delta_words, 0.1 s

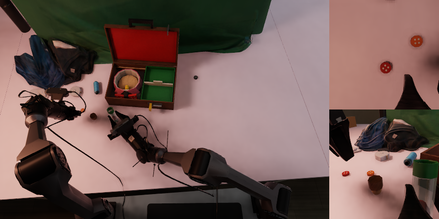R -235 849 361, -66 7 75, 75 8 66, 28. L -410 826 363, 4 96 29, 100 -2 -8, 32. Camera 903, -2 91 42, 100 2 0

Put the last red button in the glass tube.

R right 0 tipaway 0 close 10 L left 21 down 11 ccw 1 tipleft 1 open 1
